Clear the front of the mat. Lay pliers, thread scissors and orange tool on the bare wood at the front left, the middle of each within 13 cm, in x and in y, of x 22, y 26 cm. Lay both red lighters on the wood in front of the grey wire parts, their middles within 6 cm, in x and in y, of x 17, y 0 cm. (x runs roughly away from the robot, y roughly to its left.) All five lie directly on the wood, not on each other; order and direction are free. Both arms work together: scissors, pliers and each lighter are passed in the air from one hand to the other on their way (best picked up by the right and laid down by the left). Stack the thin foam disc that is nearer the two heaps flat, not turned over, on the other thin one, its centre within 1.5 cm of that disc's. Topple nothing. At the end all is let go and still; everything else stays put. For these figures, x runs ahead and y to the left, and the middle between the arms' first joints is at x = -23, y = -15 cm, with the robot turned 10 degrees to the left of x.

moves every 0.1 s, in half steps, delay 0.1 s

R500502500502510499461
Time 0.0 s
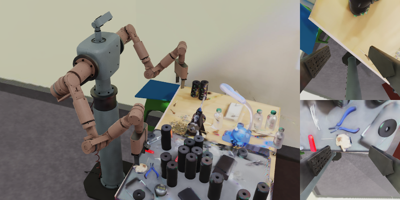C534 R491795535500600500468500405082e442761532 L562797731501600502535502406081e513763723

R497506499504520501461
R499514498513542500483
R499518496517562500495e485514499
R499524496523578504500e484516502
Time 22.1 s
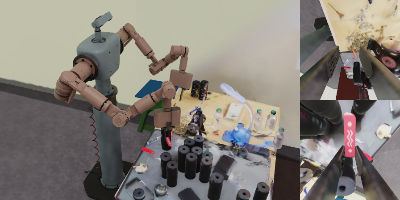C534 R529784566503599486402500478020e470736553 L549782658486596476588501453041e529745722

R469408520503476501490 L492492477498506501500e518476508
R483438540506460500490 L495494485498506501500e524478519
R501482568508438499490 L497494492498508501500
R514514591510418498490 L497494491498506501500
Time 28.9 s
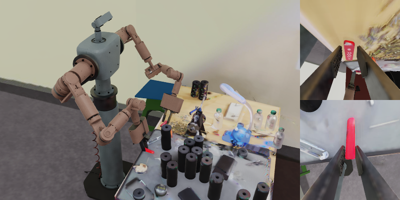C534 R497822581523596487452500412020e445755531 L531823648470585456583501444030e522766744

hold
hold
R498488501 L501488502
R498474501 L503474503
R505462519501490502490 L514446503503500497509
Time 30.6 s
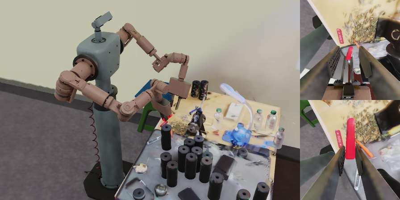C534 R531801632522595523571500430020e471736557 L544790646478593472578500438038e535739727

R522488520503490497490 L504492499502502499500
R509494507 Le508484504
Le508490505
hold
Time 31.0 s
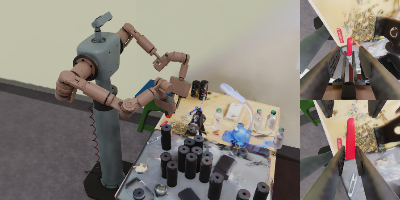C534 R535798636523594526577500436020e473734561 L544788645477594473577500436038e535736726

hold
hold
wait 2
L499518498501500502500
L498534494503500503500
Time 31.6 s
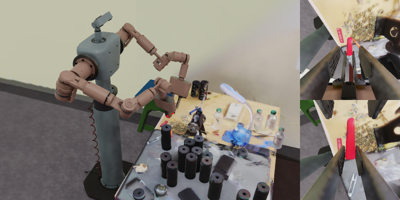C534 R536798636523594526577499436020e473734561 L544788645477594473577500436038e536736726

L495542493
L492544490503500503500
L494534494
L494520496
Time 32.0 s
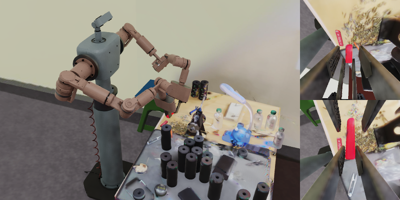C534 R536798636523594526577499436020e473734561 L544797644476594475578504437038e534738725

L497510497500500500462
L497504499500500500462e507492508
L499500498500500500486e509490507
L500500500500500500486
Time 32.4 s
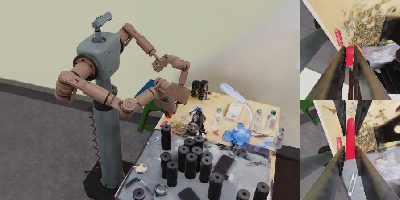C534 R535799635522594526577499436020e473734561 L543799643475594476578504437015e534738724

L500500500500500500486
hold
R499498498500500500518
R497494499500500500518
R487476488498500501509 L499504503
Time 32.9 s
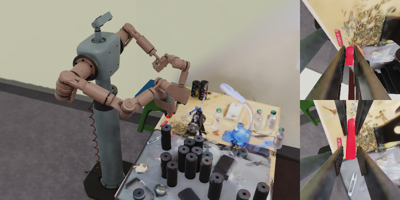C534 R535798635522594526577499436033e473733560 L543798643475594476577504437015e534738725

R476460475498502501500 L498506505
R455478457499508503500 L486528539496496501490
R435506445497512503500 L475546571490492502490
R411534426495516504500 L469554592491490503490
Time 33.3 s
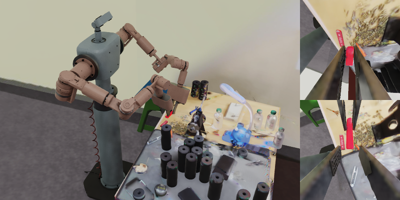C534 R529792631523594525574500433038e471733553 L540801647476593472579502438015e534743731

R398548418493518505500 L468546593491490503490
R408556406494518506507e437548421 L476538568494494502490
R427556403496516506507e434542424 L486532543499496503490
R455552404495516504500 L492524524
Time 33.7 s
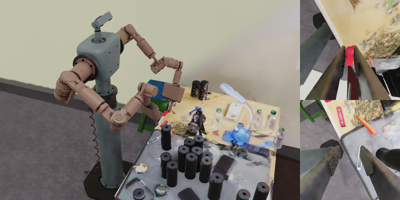C534 R510801614522596520566500425043e461740538 L535810663476591467582501442015e531757752

R479548406495514504500 L493518517498498501490e483522519
R495532438496508501500 L498510511e487516511
R499516468 L498506505
R500504489
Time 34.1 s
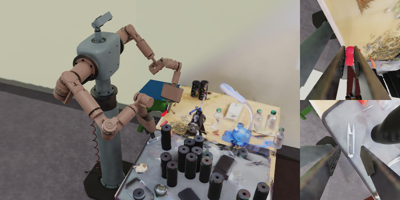C534 R506809599522596515559499420044e452743528 L534813665475590465583501444015e528761755

R501502496
hold
hold
R499516498 L500518500
R499532496500502500500 L500534500
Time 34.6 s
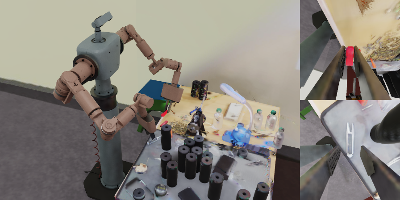C534 R506810598522596515560499420044e451743527 L534813666476590465582500443015e528761755

R497546499 L499542503
R497552499 L498544501
R498542501 L498532501
R501530502 L498520501
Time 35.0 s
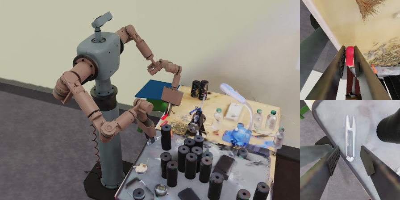C534 R506819598522596515559499419044e449747528 L534821666476590465583500444015e526764756

R503518503 L500508500500500500514
R503514501 L500502500500500500511
R501508502501500502460
R498504501501500502460
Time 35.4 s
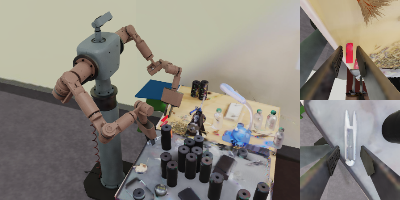C534 R507822598522596514559499419033e448749529 L534823666476590465583500444027e525764756

R498500501500500500479e504490494
R498500501500500500479e504490494
R500500500500500500479
hold
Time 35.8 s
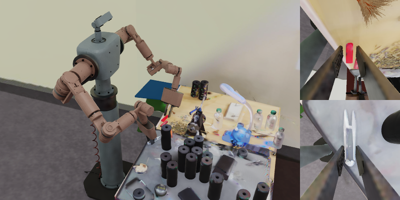C534 R507822598522596515559499419023e449748528 L534823666476590465583500444026e525764756

hold
hold
R497488499 L501488502
R497474499 L501474504
R497458516 L509446490502502499519
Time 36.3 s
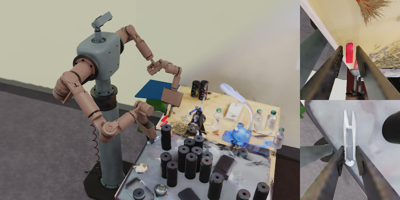C534 R506821599522596515559499419023e450747529 L534821666476590465583500444026e526763755

R498446530502496499490 L518422474504504499519
R512442568503490497490 L523416458503504497507
R528448594502486495490 L524424449502506495500
R558452602504482494490 L523430445502506495500e519448423
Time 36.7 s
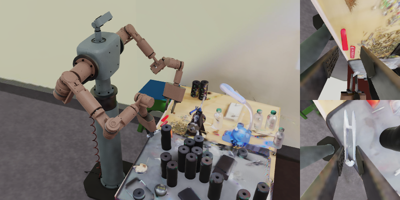C534 R507812608521596517562500422023e456744534 L538808661476592468581501442045e531755748

R583454600505480496490 L524430442503506497500e514444421
R598456590505482496490 L519434446503506497500
R602458582506484494490 L518440451503506497500
R582466568504488494490 L514454463503504497500
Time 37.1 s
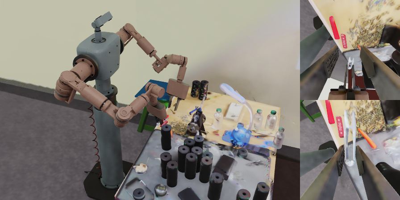C534 R524803626522595522573499431023e468739550 L542795650477593472579500438045e535744734

R561474552503490497490 L511464473
R535484532502494499490 L505480485
R516492514e505502519 L502490493500502500500
R504496505e498506507
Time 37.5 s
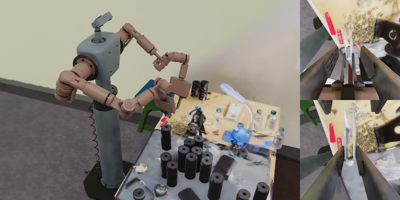C534 R535798636523594526577499436023e473734561 L544789646478594473578500437045e536737727

hold
hold
hold
L497516497498500501500
L492532495497498503500
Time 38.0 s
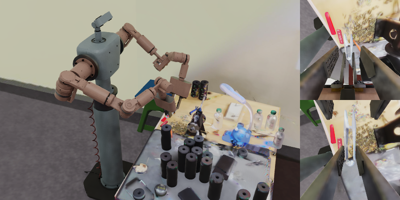C534 R536798636522594526577500436023e473735562 L544789645478594473577500437045e536737727

L489540493498498505500
L489540493497498503500
L492530495
L495520498
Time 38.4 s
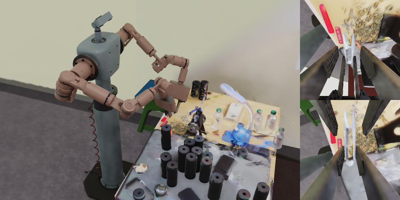C534 R536798636522594526577500436023e473735562 L542796643475592470578501438045e534741728

L499510498500500500460
L500504500500500500460e509490507
L500500500500500500478e509490507
L501500502500500500478
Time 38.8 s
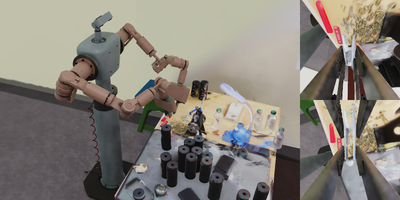C534 R536798636522594526577499436023e473735562 L541797643476592470579500438023e534742728

L500500500500500500478
hold
R500496500500500500518
R499494498500500500518
R495474491501506502510 L501500504
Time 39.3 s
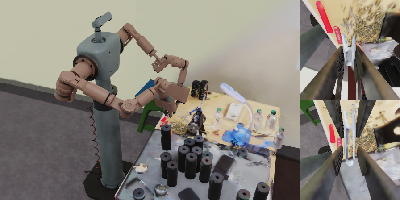C534 R536798636522594526577499436035e473734562 L542797643476592470578500438023e534742729

R490454484501510504500 L505502507
R495468481503530509500 L520510533500494500490
R500488481505550515500 L536518559498490501490
R502506482507568521500 L546524575498488501490
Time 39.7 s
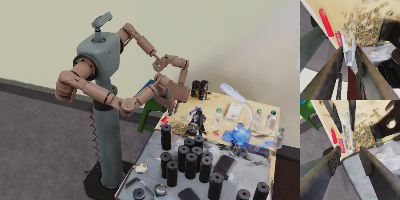C534 R534791633521595525564505423040e474732561 L544799647477592469580500439023e535743733

R504516482506582523500 L547524577500486500490
R503520484506586523500 L545524577501486502490
R503520486506586521500 L543524572499488503490
R505520483505586519500 L547524577498488501490
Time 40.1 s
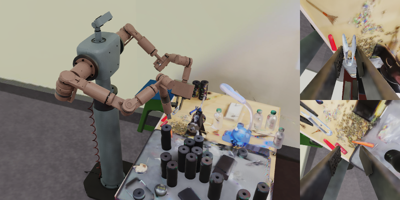C534 R535795629518597517505517402040e474734565 L554803663479592467585500447023e536747747

R505520483505586519500e498518537 L551526583498486501490
R503520484504586518500e497518539 L551526583498486501490e486524556
R502520487502588516500 L550526584498486501490e484524550
R503520484501588515500 L545526577499486503490
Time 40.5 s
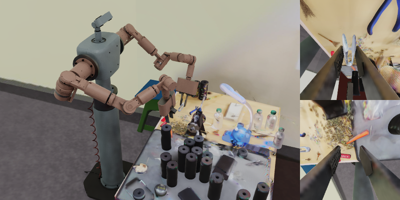C534 R537799624514599510439516422040e474736572 L564808679482591463589500455023e535751760

R505520483500586511500 L542522570499488503490
R504534477499586509500 L534516558498490501490
R506546475499584509500 L527514545500490500490
R505540479498560507500 L517510528
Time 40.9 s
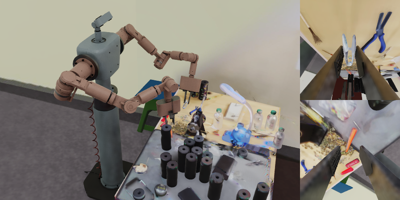C534 R538805619509600502403509478040e474737578 L572812692484591461592500462023e533752768

R503528486499536503500 L507504514
R502514495500516500500 L504502505
R499506498
hold
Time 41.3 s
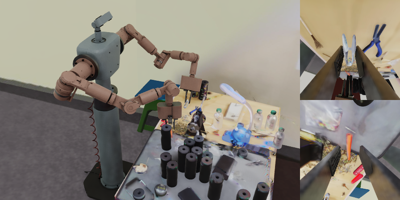C534 R538810617507600500400507502040e473739580 L574813695485591461593500463023e533752770

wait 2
R503514497 L500516500
R503530490500502500500 L500532500
R502542489 L498542501
R504550488501504502500 L498546501
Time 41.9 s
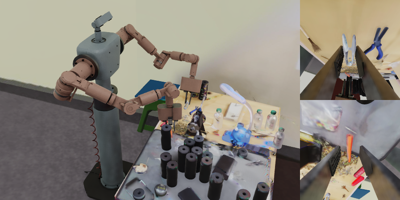C534 R539814616507600500400507502040e473740580 L574817695485591461593500463023e532753770

R504542492 L498532501
R502528499 L498516501
R501518502 L500508500500500500514
R500512500 L500504500500500500511
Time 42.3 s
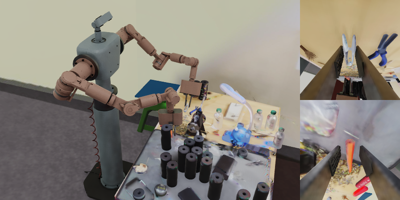C534 R539822614506600500400506504040e472741581 L574822695485591460593500464025e531755770

R500506500500500500461 L500500500500500500505
R500502500500500500461
R500500500499500498484
R500500500500500500484
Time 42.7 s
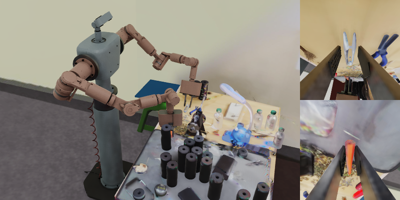C534 R539823614507600500400507504017e472742581 L574823695485591460593500464034e531755770

R500500500500498500484
hold
hold
hold
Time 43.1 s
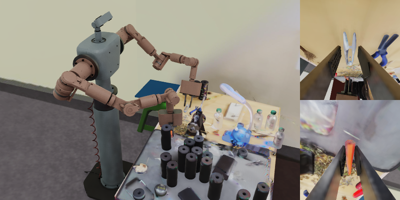C534 R540823615507600500400507504017e472742581 L574823695485591460593500464034e531755770

hold
R500488500 L501488502
R499474503 L501476502
R494448530509512501490 L492458490
R491424557517524500490 L486446479503500501500
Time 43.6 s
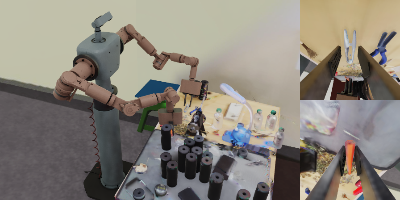C534 R539819615507600501400507506017e472741581 L574820695485591461593500464034e532755769

R486410586526532501490 L466442448506500500500
R481408607531540504490 L451444424510498498500
R487434577522526503490 L437442402512502498500e503500409
R493460539511508502490 L431436393512502498500e502494387
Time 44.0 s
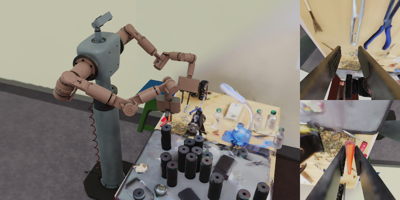C534 R536802632508598517405502531017e473740583 L566808684485593466594503467034e534752761

R498482511 L427432386510500498500
R499494503e506488487 L428434388512500498500
Re505490483 L428436388512502498500
L428438388512502498500e473456361
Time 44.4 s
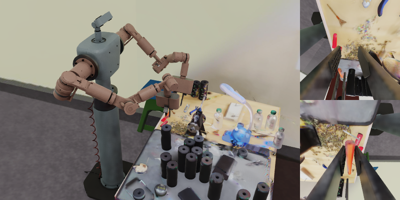C534 R535798636506598520406499533017e473739584 L551795662485596475595506468034e533748738

L440452411510502498500e469464386
L451464429506502500500
L476482462
L491492486
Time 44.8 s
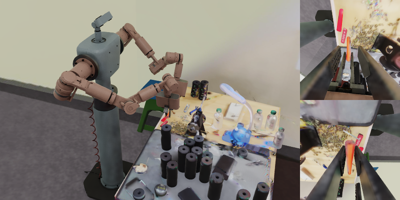C534 R535798635506598520406500533017e473738583 L540787646486597481594508468034e529741718

Re503492490 L497498497
Re503492490
hold
hold
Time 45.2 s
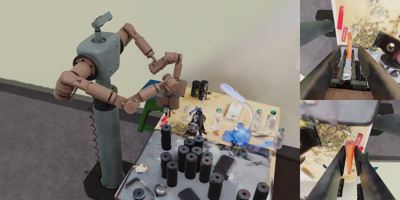C534 R535798636506598520406500533017e474738582 L539786645486597481594508468034e529740717

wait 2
L498516501
L497534499499498503500
L495542498
L493544498499498503500
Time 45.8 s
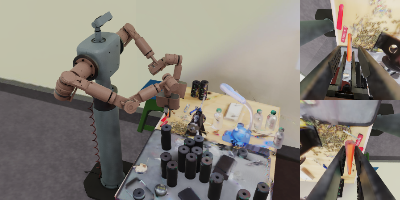C534 R535798635507598520406500533017e474737582 L539790644485597481595508469034e528742717

L495532498
L497522499
L497510499500500500466
L497504499501500502466
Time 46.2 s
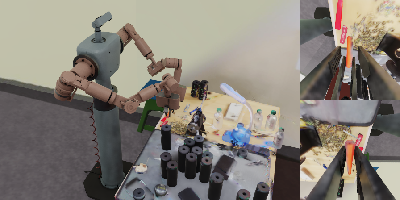C534 R535798635507598520406500533017e474737582 L538796644484597480595509469023e527745718

L500500500500500500488
L500500500500500500489
L501502502500500500489
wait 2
R500498500500500500518
R500494500500502500518
